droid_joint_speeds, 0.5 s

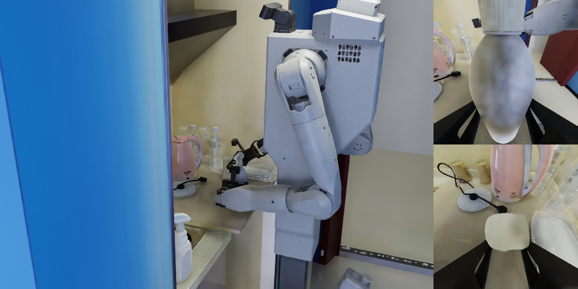R joints 32 -14 -6 111 -11 -23 8, 417 -308 103, 82 10 -56, 12 -99 0, 48. L joints -22 4 -15 -97 -12 -12 70, 289 -82 112, 3 -98 -18, -100 -3 0, 68. Camera -316 1677 984, 35 -87 -34, -93 -38 0

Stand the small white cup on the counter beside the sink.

[0.00, -0.01, 0.01, 0.01, 0.00, 0.00, 0.00, 0.50, -0.01, 0.00, 0.01, 0.00, 0.00, 0.00, -0.01, 0.69]
